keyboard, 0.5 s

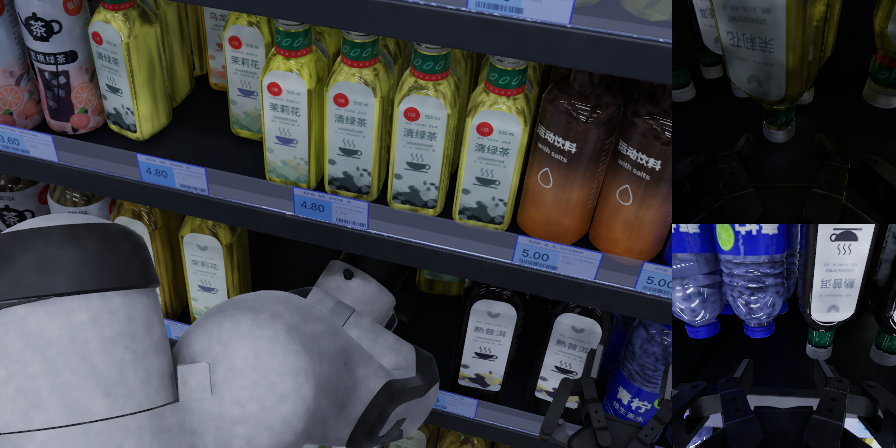R 281 654 473, 35 -24 91, -93 0 36, 56. L 115 645 749, 54 -39 75, -81 2 59, 56. Camera 809, 0 70 72, 100 0 0

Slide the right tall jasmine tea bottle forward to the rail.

L> d13 f1 w16 q1 x1
